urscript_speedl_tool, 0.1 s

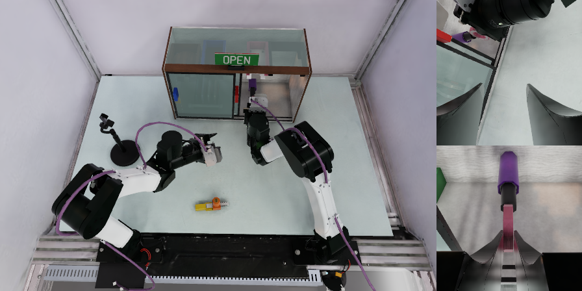R 119 875 695, 5 0 100, 100 0 -5, 10. L -23 814 498, 85 20 49, 25 66 -71, 45. Camera 955, -2 86 51, 100 2 0

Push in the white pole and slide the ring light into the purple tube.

speedl(in_tool([-0.001, 0.002, 0.021, 0.00, 0.00, 0.00]), a=5) # right
rq_move(255) # right
speedl(in_tool([0.000, 0.000, 0.000, 0.00, 0.00, 0.00]), a=5) # left
rq_move(119) # left
